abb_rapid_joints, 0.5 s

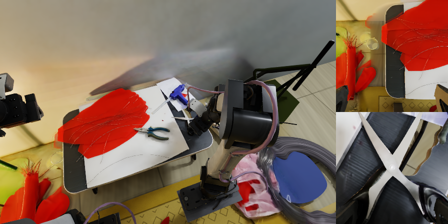R joints -30 90 37 -20 -25 -57, 276 -285 18, 43 24 -87, 51 -86 1, 78. L joints 14 74 90 -79 7 11, 275 258 301, 48 -1 -88, 2 -100 2, 90. Camera -110 -15 693, 57 -20 -80, -33 -94 1
T_ROB_R: MoveAbsJ [-29.9,90.5,36.6,-20.0,-24.9,-57.2], vmax, fine, tool0;
T_ROB_R: g_MoveTo 78.4;
T_ROB_L: MoveAbsJ [13.5,74.2,90.4,-78.6,6.8,10.6], vmax, fine, tool0;
T_ROB_L: g_MoveTo 89.6;

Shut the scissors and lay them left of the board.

T_ROB_R: MoveAbsJ [-30.3,91.5,39.5,-25.9,-24.5,-61.7], vmax, fine, tool0;
T_ROB_R: g_MoveTo 78.8;
